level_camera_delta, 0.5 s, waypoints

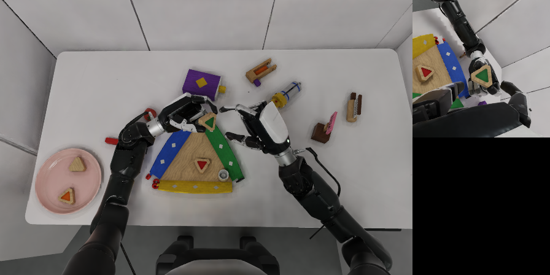R 29 661 255, -92 36 16, -19 -77 61, 59, tips -14 112 173, -11 194 169, -14 119 104, -35 126 109, -55 129 107. L -16 679 274, 74 -36 -57, 57 -13 81, 41, tips 3 118 176, 1 182 172, 10 120 106, 31 124 110, 49 127 105. Camera 849, -3 95 32, 100 3 0

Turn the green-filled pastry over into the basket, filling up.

R492502500500498498497t500500500i500500500 L499497501501499501491t500499500i500500500
